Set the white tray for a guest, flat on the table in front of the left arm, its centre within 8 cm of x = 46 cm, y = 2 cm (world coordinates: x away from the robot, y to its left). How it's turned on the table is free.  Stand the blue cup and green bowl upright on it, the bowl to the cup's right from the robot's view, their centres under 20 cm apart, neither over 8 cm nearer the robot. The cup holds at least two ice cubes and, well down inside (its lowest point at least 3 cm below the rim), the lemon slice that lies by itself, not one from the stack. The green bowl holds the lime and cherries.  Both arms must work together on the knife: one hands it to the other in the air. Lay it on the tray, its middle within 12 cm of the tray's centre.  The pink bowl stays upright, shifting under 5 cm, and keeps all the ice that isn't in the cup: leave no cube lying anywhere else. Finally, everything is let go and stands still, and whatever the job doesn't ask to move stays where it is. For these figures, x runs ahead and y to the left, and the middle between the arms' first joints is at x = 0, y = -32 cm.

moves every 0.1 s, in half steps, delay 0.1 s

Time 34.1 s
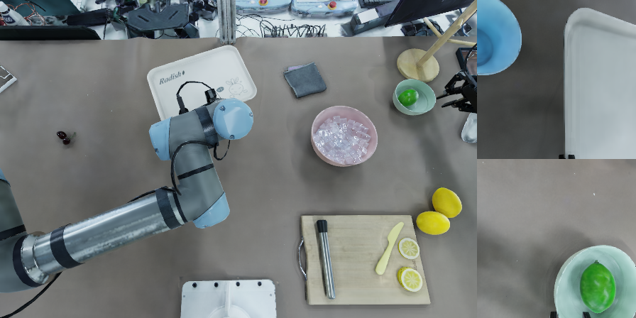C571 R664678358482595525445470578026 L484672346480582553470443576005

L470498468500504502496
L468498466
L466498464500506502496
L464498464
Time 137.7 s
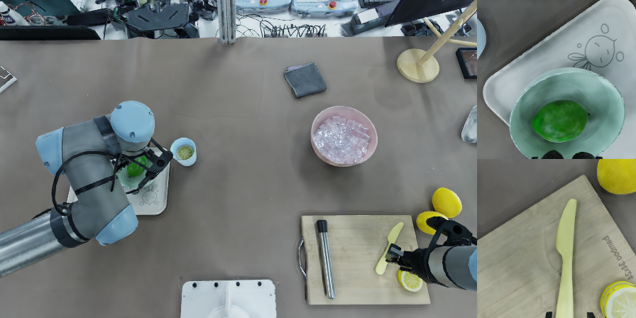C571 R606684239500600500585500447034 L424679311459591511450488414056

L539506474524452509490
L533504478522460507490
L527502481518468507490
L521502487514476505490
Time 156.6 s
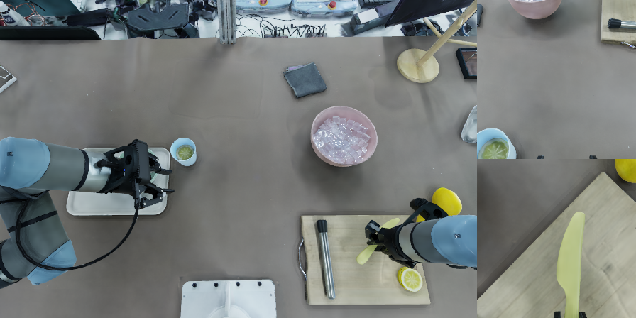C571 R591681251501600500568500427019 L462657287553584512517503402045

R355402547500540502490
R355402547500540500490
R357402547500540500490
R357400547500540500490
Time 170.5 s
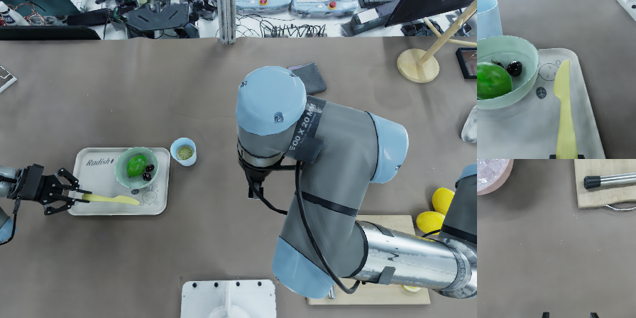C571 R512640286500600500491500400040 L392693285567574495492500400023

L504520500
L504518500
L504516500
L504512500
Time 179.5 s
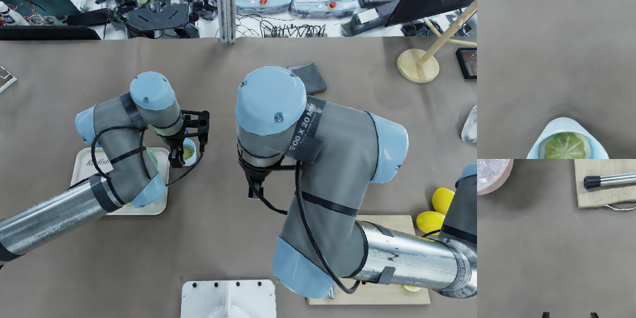C571 R512640286500600500491500400040 L462686319500600500500500400088

L502508500
L502508500
L502508500
L502508500
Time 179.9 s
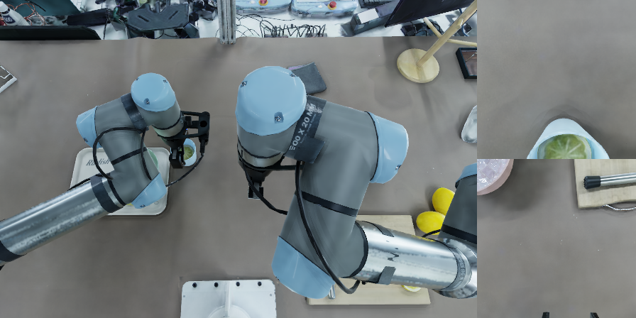C571 R512640286500600500491500400040 L462687319500600500500500400088

L502508500
L502508500
L502508500
L502508500
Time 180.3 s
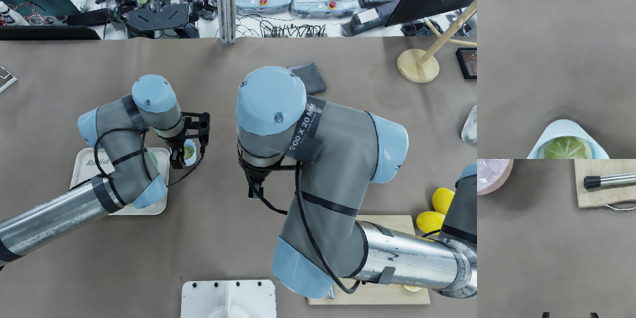C571 R512640286500600500491500400040 L462688319500600500500500400088

L502506500
L502504500
hold
hold
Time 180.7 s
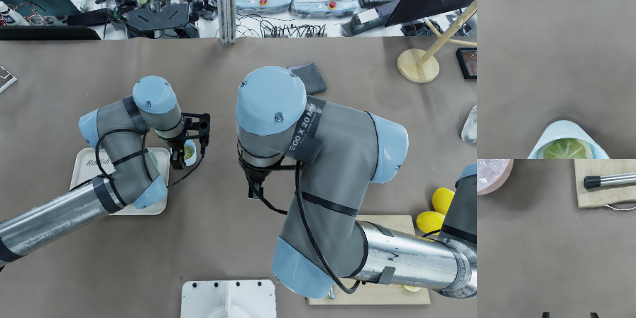C571 R512640286500600500491500400040 L462689319500600500500500400088

hold
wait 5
L500500500500500500460
L500500500500500500460
L500500500500500500460
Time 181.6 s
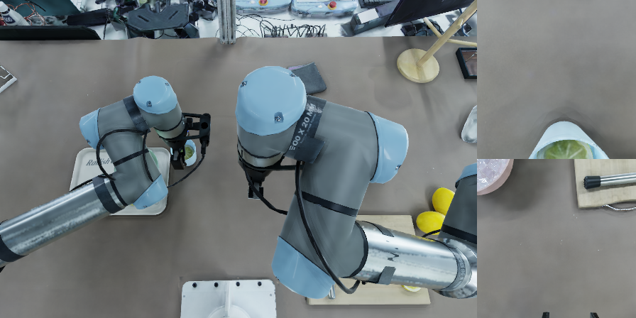C571 R512640286500600500491500400040 L462689319500600500500500400088

hold
L500474500500500500460
L500448500500500500460
L500404500500500500460
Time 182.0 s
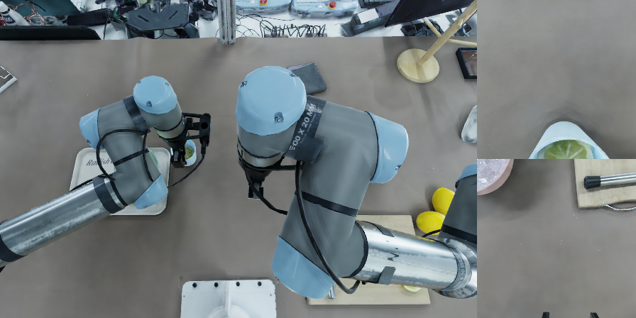C571 R512640286500600500491500400040 L462689319500600500500500400076

L500366502
L500354502
L498352502
L498388502
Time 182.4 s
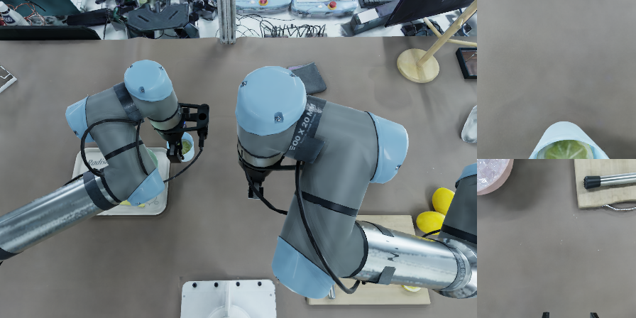C571 R512640286500600500491500400040 L462675319499600500500500400076

L498424502
L498456502
L500478502
L500490502
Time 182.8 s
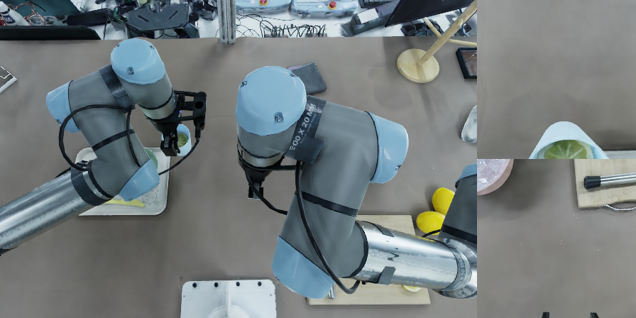C571 R512640286500600500491500400040 L462664319500600500500500400076

hold
L500504500
L500508500
L500508500
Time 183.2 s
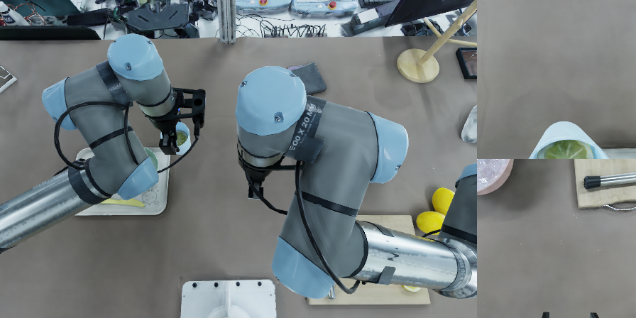C571 R512640286500600500491500400040 L462663319500600500500500400076

L500508500
L500508498
L498506498
L498504498
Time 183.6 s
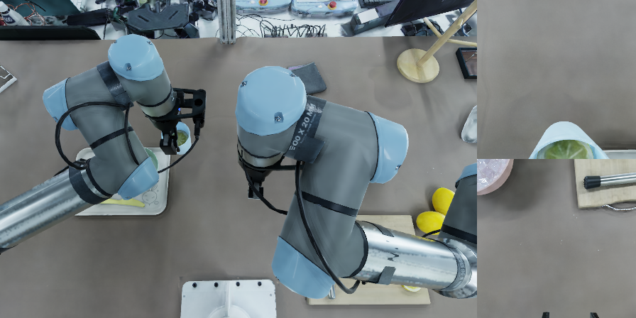C571 R512640286500600500491500400040 L462663320500600500500500400076

hold
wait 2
L480502501
L424508504
L346512502
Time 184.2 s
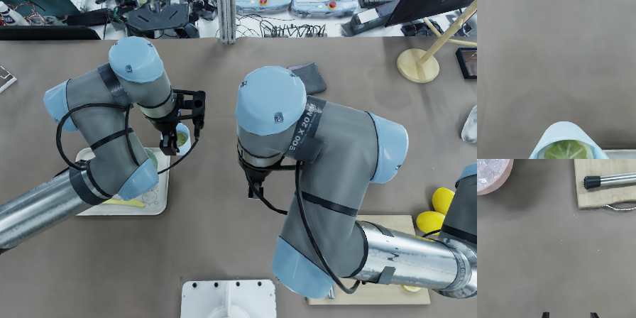C571 R512640286500600500491500400040 L461664319499600500500500400076

L262510498
L292508495
L249498481
L228486462
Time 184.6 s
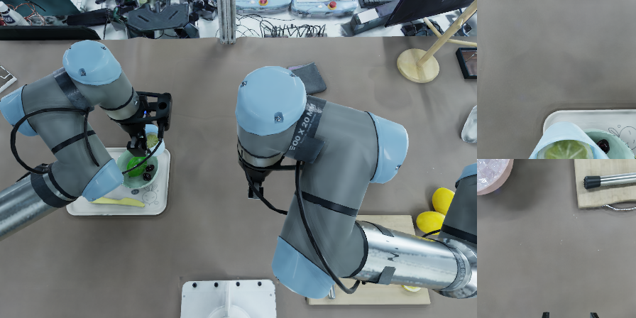C571 R512640286500600500491500400040 L439666319499600499500499400076

L282484465
L274474450
L295470443
L331470447
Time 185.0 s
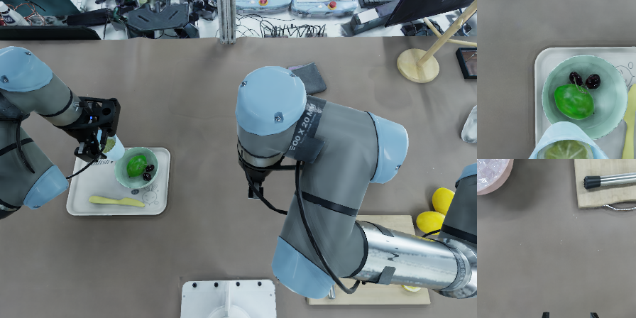C571 R512640286500600500491500400040 L410665315499600499500499400076

L380476460
L427482474
L463488488
L484492495
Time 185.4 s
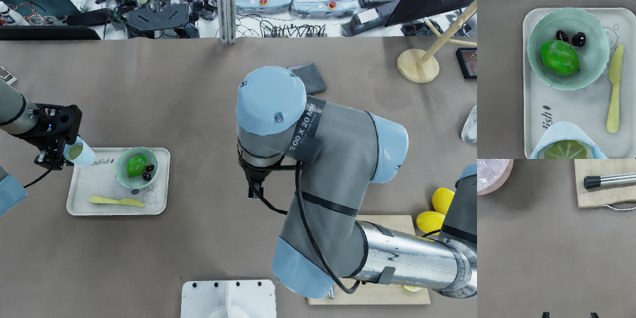C571 R512640286500600500491500400040 L393663310499600499500499400076

L496494500
L502498502
L506500502
L508502502
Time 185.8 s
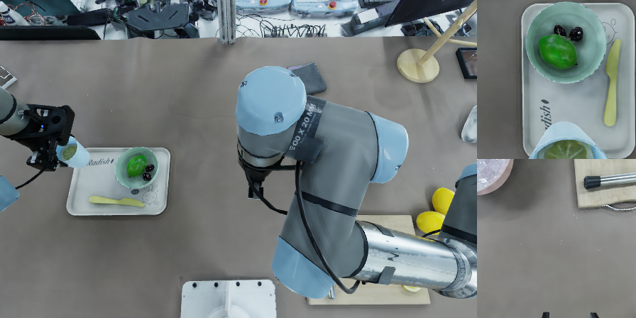C571 R512640286500600500491500400040 L391662309500600500500500400076

L508502502
L508502502
L504504502
hold
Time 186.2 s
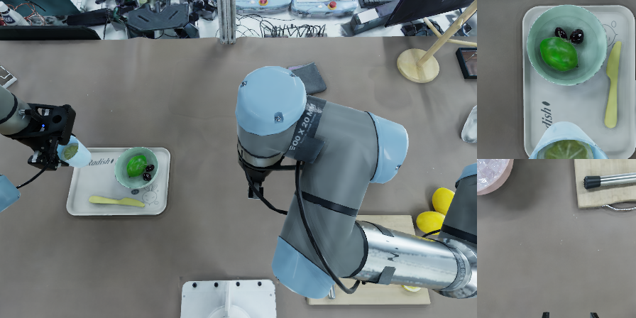C571 R512640286500600500491500400040 L392661309500600500500500400076

hold
hold
hold
hold
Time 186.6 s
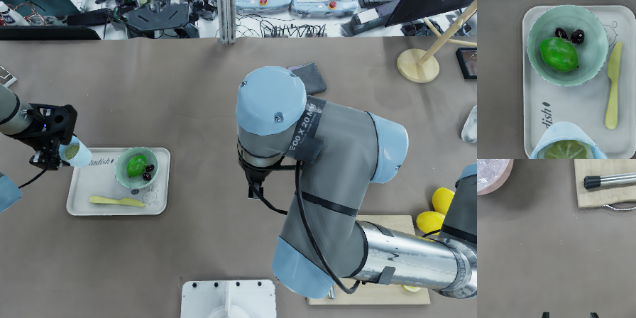C571 R512640286500600500491500400040 L392662309500600500500500400076

hold
L498510498
L498522498
L500534500
L500530500
L502536500
L502538500
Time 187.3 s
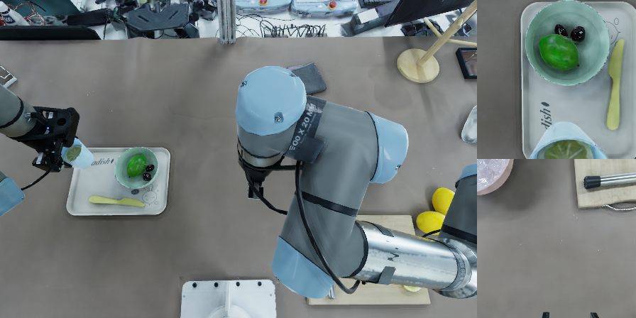C571 R512640286500600500491500400040 L391665309500600500500500400076

L502542500
L502536500
L502538500
L500540500
